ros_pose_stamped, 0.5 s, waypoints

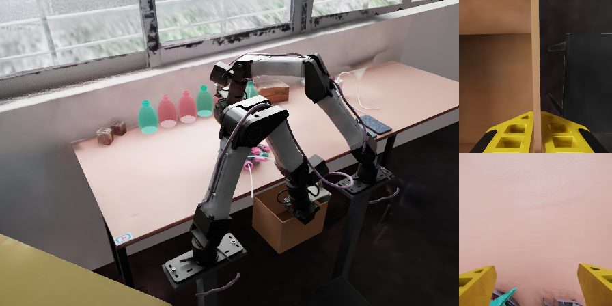R 453 -53 105, 34 0 -94, 0 -100 0, 71. L 4 -46 -50, -1 -31 -95, -100 0 1, 3. Camera -559 590 739, 71 -45 -55, -54 -84 0
right_pose: {position: {x: 0.4528, y: -0.0530, z: 0.1046}, orientation: {x: 0.985, y: 0.003, z: 0.171, w: 0.001}}
right_gripper: {position: 0.0711}
left_pose: {position: {x: 0.0045, y: -0.0457, z: -0.0497}, orientation: {x: 0.698, y: -0.698, z: 0.109, w: 0.115}}
left_gripper: {position: 0.0033}

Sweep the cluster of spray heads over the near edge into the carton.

right_pose: {position: {x: 0.4300, y: -0.0488, z: 0.0406}, orientation: {x: 0.997, y: 0.005, z: 0.079, w: 0.002}}
right_gripper: {position: 0.0699}
left_pose: {position: {x: 0.0049, y: -0.0482, z: -0.0468}, orientation: {x: 0.698, y: -0.697, z: 0.114, w: 0.117}}
left_gripper: {position: 0.0000}
